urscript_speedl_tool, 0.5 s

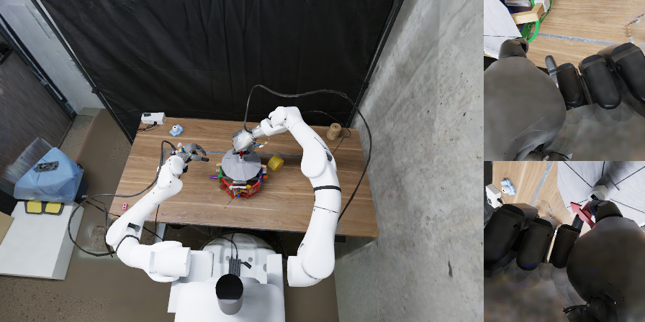R 6 1082 694, 1 93 37, 100 2 -7, 13, tips -68 -151 227, -67 -172 228, -31 -138 134, -12 -143 127, 7 -146 125. L -173 1116 689, 56 83 0, -42 29 86, 31, tips -53 150 220, -53 191 221, -18 147 127, 0 153 117, 17 159 112. Camera 1378, 1 86 51, 100 -1 0

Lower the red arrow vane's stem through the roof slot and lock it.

speedl(in_tool([-0.009, 0.002, 0.024, 0.01, 0.00, 0.03]), a=5) # right
rq_move(255) # right
set_thumb([0.000, 0.000, 0.000]) # right
set_index([0.000, 0.000, 0.000]) # right
set_middle([0.000, 0.000, 0.000]) # right
set_ring([0.000, 0.000, 0.000]) # right
set_little([0.000, 0.000, 0.000]) # right
speedl(in_tool([0.000, 0.000, 0.000, 0.00, 0.00, 0.00]), a=5) # left
rq_move(165) # left
set_thumb([0.000, 0.000, 0.000]) # left
set_index([0.000, 0.000, 0.000]) # left
set_middle([0.000, 0.000, 0.000]) # left
set_ring([0.000, 0.000, 0.000]) # left
set_little([0.000, 0.000, 0.000]) # left
